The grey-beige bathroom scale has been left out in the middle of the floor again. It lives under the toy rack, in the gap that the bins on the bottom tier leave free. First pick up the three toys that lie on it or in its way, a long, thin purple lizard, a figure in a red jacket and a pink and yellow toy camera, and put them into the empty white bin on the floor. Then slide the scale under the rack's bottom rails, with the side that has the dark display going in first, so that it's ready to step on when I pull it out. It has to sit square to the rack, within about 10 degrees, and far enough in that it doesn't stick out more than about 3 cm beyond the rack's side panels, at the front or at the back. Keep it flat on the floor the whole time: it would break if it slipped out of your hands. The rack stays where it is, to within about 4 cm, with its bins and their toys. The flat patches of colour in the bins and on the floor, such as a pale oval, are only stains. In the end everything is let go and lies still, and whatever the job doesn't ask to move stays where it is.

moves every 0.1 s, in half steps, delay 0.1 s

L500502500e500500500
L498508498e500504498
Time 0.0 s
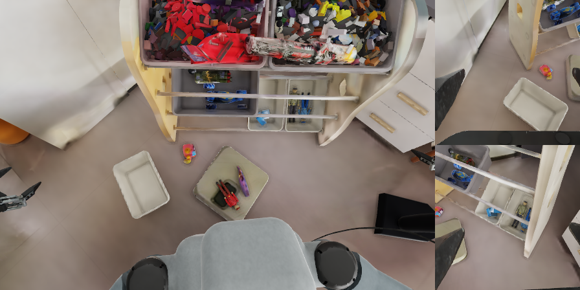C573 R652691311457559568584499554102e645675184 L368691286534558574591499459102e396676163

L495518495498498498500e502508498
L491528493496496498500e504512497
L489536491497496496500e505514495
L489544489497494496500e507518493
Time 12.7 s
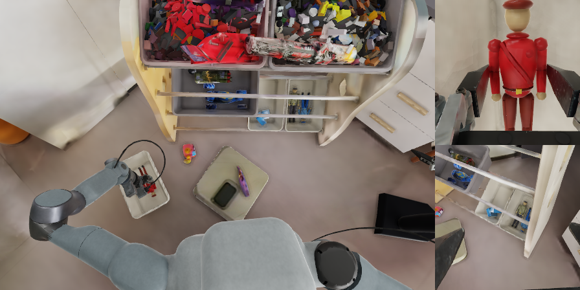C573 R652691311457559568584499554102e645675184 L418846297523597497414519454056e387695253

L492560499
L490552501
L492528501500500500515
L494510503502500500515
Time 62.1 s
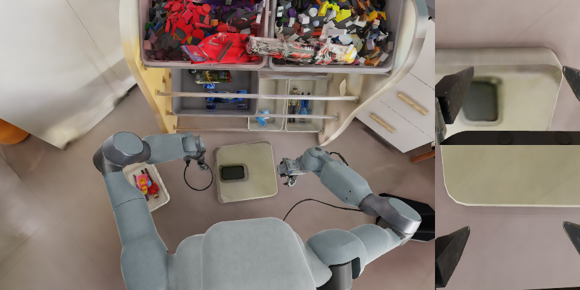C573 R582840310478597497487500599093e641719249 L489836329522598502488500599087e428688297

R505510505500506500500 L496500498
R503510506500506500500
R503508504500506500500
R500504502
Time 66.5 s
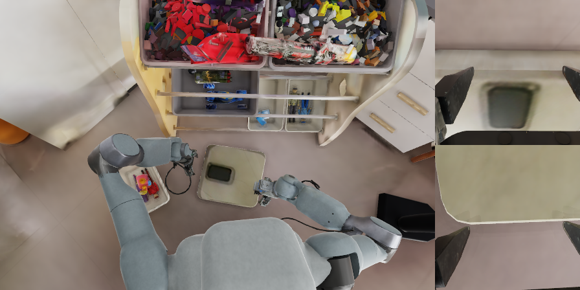C573 R555849289479598505522500598093e634733235 L475842322523597498515499599087e425688295

R496482498 L496504499
R500482498 L496504499
R504486499
R502488498e503496490 L498502500500502500500
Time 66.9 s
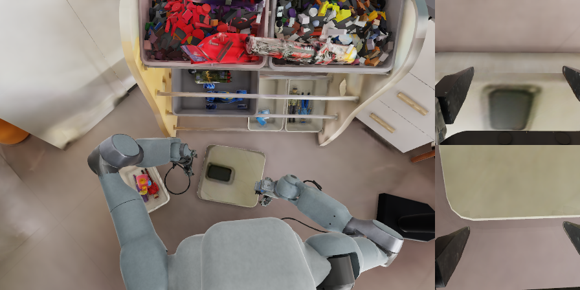C573 R556846289478598505521500598093e634733232 L475842322523597497515499599087e425688295

R498486500e500502486
R500486500
R496488498e491510475 L500502498
R496494498e499502492
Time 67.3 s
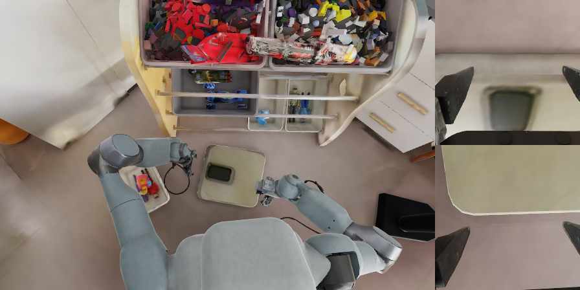C573 R557844289479598505521500598093e632735227 L474842322523597497516499599087e425688295

R498496500e506496503
hold
hold
Re505494507
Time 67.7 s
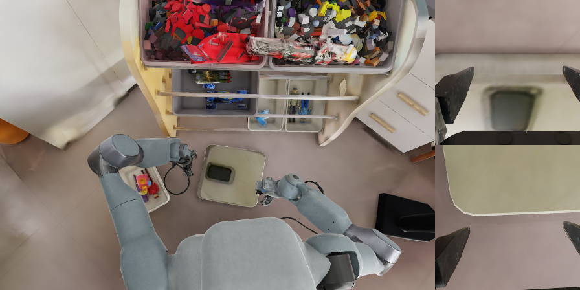C573 R557844289478598505521500598093e632736225 L474843322523597497516499599087e425688295

Re505494507
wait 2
Re505494507
R504498501500502500500 L504518502
R506498501 L506536503
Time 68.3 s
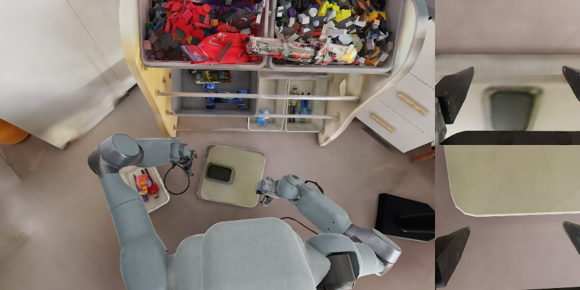C573 R556843289478598505521500598093e632736225 L474843322523597497516499599087e426689295

R508498499500504502500 L508546501500502500500
R508496499 L510544503
R512498500500504500500 L509544505
R512498502e494504481 L509546505
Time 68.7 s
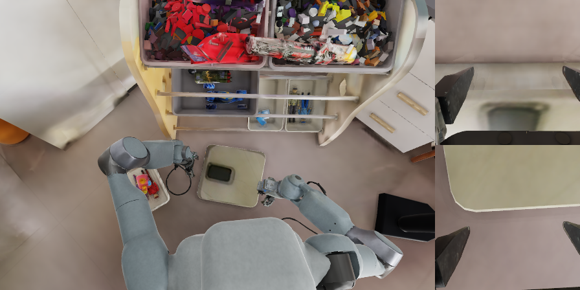C573 R558843289478597505524501597093e632736223 L476852322523597497518499598087e430697295

R512498500500504500500e493506477 L509544505
R508498501500506500500 L508544503
R508500501 L516526500
R510500501502504500500 L523508497
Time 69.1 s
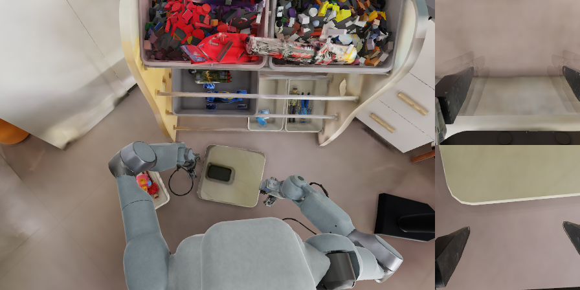C573 R561843289479598505526500596093e631736220 L477861322523597497518499598087e434704295

R512500500500506502500 L524494505
R512498498e493504477 L519490507
R514500502500504500500e489508476 L517488506e492502497
R508500499 L520488505e491504495
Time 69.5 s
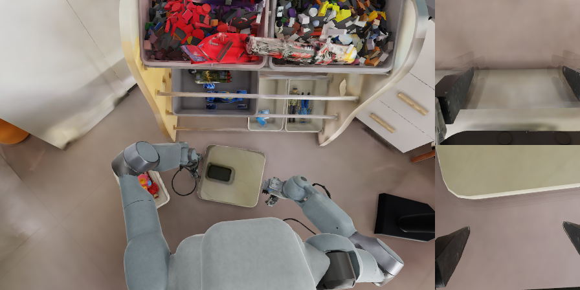C573 R563842289478597506529500596093e631736217 L481860323523597497518499598087e436705295

R510500499500504500500 L519490507498502498500
R512500500500504500500 L519490507
R514500500500504500500e491506479 L524488513500504498500
R514500502502504500500e487508476 L532486520
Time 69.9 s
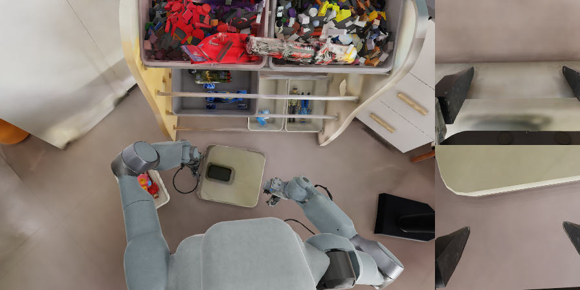C573 R565842289479597507532501595093e631736215 L482859323522597496519500598087e435706295

R508500501502506500500 L541484526501506496500
R510500499 L545484526501508496500
R510500501500504500500 L553482529502508496500e514508502
R512500500500506500500e486508480 L553484527501508496500e512512500
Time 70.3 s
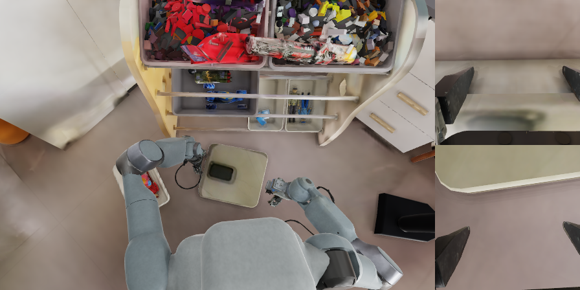C573 R568842289479597508535500594093e629737211 L485858327520598495524500597087e439706296

R514500502e481510475 L557484526501506494500
R508500497500504502500 L561484528501508494500
R510500501500504502500 L567484527501508494500
R510502499500504500500 L565484527501508494500
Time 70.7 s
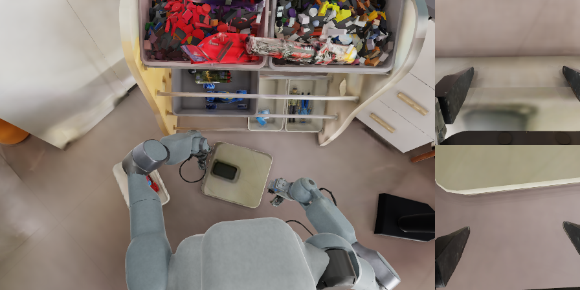C573 R570842289479597509538500593093e627738208 L492856332520598494530500595087e443707297

R512502500500504500500e482510480 L563484524499508494500
R512502498500506500500e477512477 L563484524501508494500e529518498
R512502500500506502500 L565484525501508494500e527520495
R514502500500504500500 L564486520499508494500
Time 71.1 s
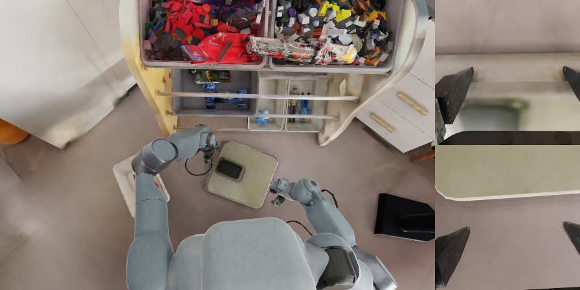C573 R572842289479597509541500591093e625739204 L499854337519598493536500593087e450709297

R514502500498504500500 L568484521501508494500
R512502498498504500500e477512479 L568484521501508494500
R514502498500504500500e471516474 L538478515499504494500
R500500500500500500500 L500500500500500500500
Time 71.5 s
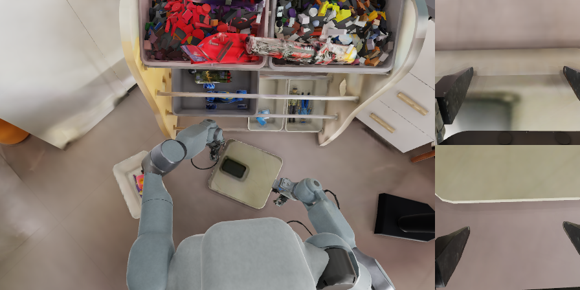C573 R575842289480598509542500591093e623740203 L507852341519598492541500591088e456711297

R500500500500500500500 L500500500500500500500
L493500493
L493500493
L499500496
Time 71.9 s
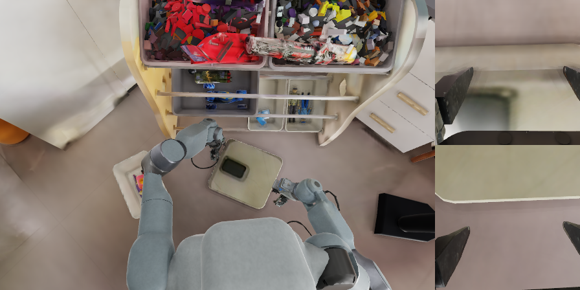C573 R575842289480597509543500590093e621740201 L508851341520598491542499591088e456711298

hold
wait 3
R496518498 L490474503
R493538493 L481448508
R493544489 L474432517
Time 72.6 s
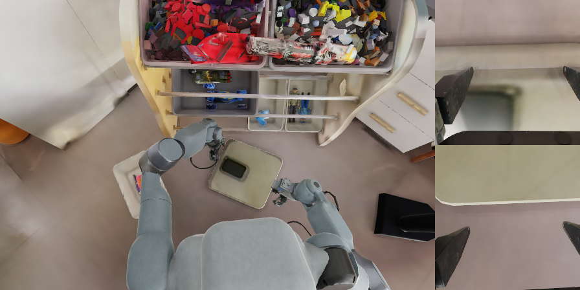C573 R574844289479597510543500590093e620741201 L506848341520598491542500591088e453708298

R495540491e461524489 L476432513
R497532496e457524486 L479444509e455464502
R493536493 L491470505e470488496
R499544494 L506490501
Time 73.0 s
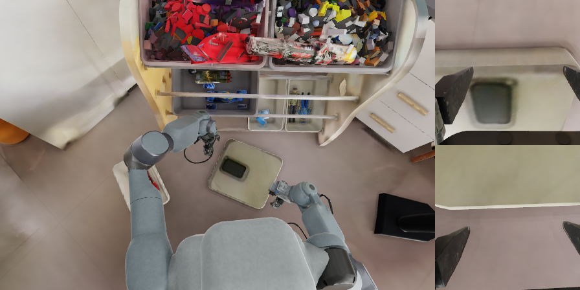C573 R572852287479597510543500590093e613745199 L500837344519598491542500591088e445699300

R495548491500502500500 L506498497
R493548489e462520495
R486528496e462520499
R479510507
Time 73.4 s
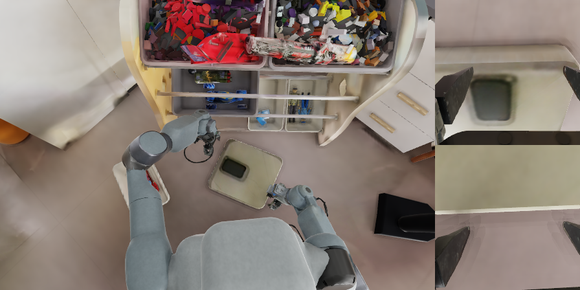C573 R571860286479597510543500590093e608748199 L500836344520598491542500591088e444699300

R482494512
R486490502
R484488498e479506491
R482486498e473508488
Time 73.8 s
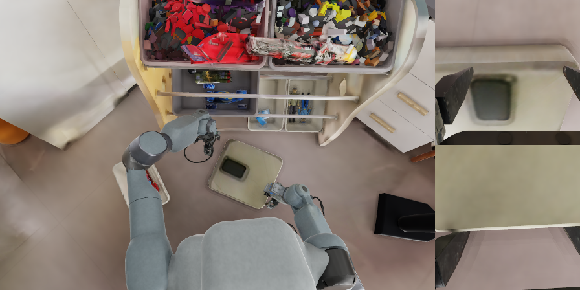C573 R568860287480597510544500590093e605750199 L500836344520598491542500591088e444699300

R478484499500502502500 Le495508495
R476484501 Le495508495
R472484500502502502500
R468482500502504502500e468506484
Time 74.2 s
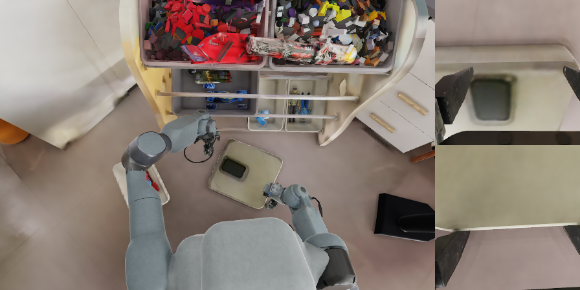C573 R567858286481598510545500589093e602751197 L500836344520598491542500591088e443700299

R462482499501504504500e462508483
R460480499501506506500
R462480501501506504500
R460480501502506502500
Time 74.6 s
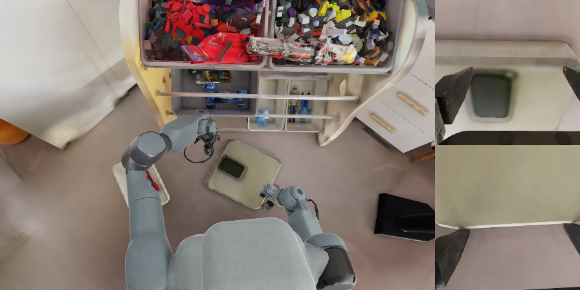C573 R563856284481598511549500587093e596752193 L500836344520598491541500591088e443700299

R455482502502506502500
R449482501501506504500e459506487
R463484503e465506489
R482480500
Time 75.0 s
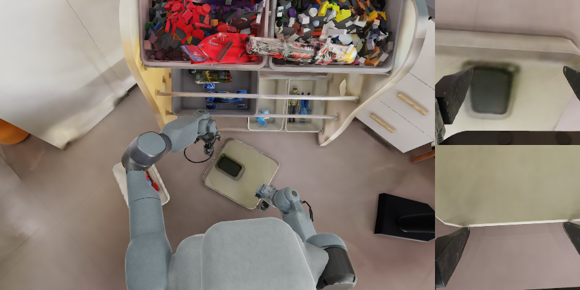C573 R557854283483598511553500585093e591752191 L500836344520598491542500591088e443700299

R498478500
R504480499
R513486496
R511490495
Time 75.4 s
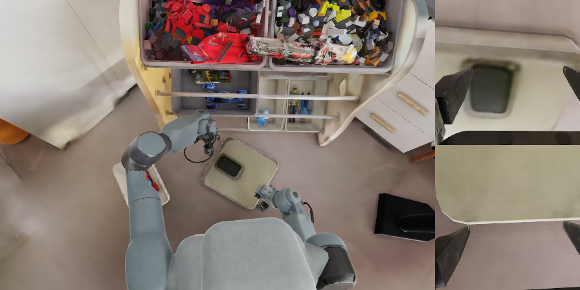C573 R557851283480597512553500585093e590751189 L500836344520598491542500591088e443700299

R508494497e489500493
R506492499e487500494
R500488500
R500488502
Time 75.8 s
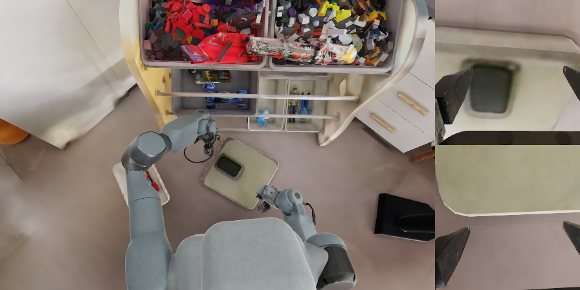C573 R558849282480597512553500585093e590751188 L500836344520598491542500591088e443700299

R500490500
R502494500
hold
hold
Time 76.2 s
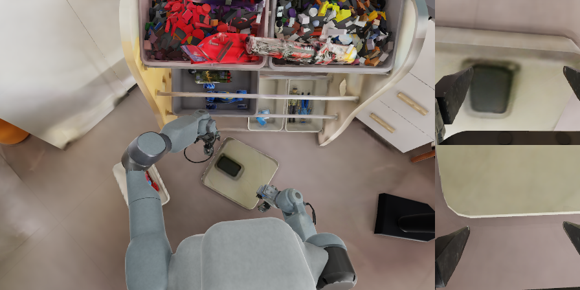C573 R557847282480597512553500585093e590751187 L500836344520598491542500591088e443700299

hold
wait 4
R511518511
R521536525
R530548530
